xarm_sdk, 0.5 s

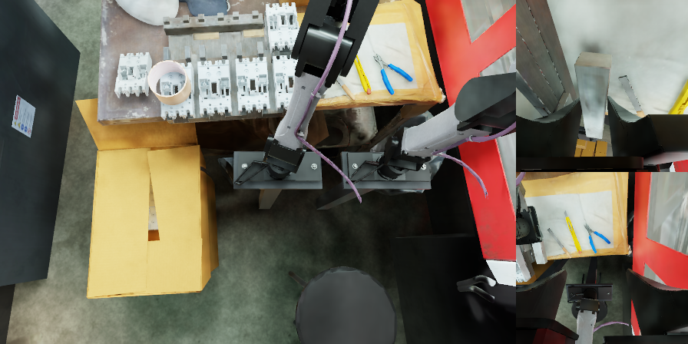R 274 -187 306, 46 0 -89, 0 -100 0, 87. L 288 41 42, 1 16 -99, 5 -99 -16, 34. Camera -187 218 795, 22 -3 -98, -1 -100 3
right.set_servo_cartesian([273.6, -186.7, 306.2, 179.7, -27.3, 0.2])
right.set_gripper_position(850)
left.set_servo_cartesian([287.8, 40.8, 42.0, -170.8, -0.8, 3.0])
left.set_gripper_position(334)

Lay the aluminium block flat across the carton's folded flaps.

right.set_servo_cartesian([273.8, -186.7, 306.4, 179.8, -27.3, 0.1])
left.set_servo_cartesian([298.4, 28.7, 57.7, -172.9, -3.7, 3.1])
left.set_gripper_position(0)
